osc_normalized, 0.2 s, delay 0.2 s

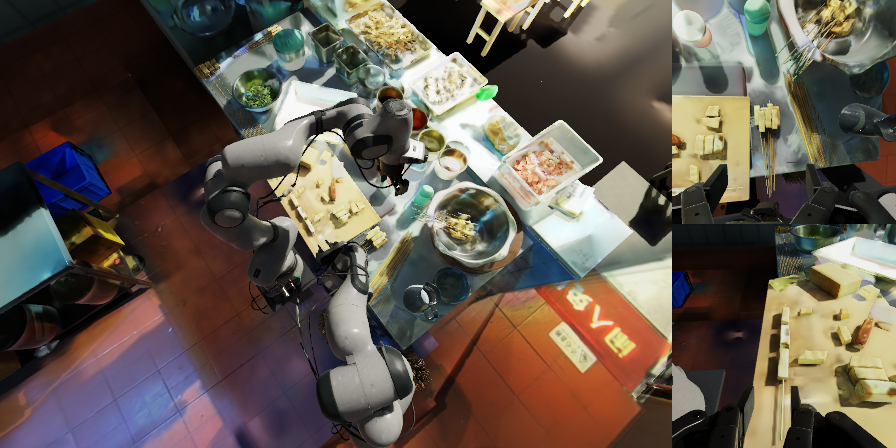R 177 264 167, 6 81 -58, 100 -8 0, 36. L 452 228 461, 0 -20 -98, -4 -98 20, 72. Camera 35 -19 1440, 18 24 -95, 80 -59 0

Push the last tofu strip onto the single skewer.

[-0.003, 0.001, 0.002, 0.000, 0.000, 0.000, 0.19, 0.000, 0.000, 0.000, 0.000, 0.000, 0.000, -0.62]
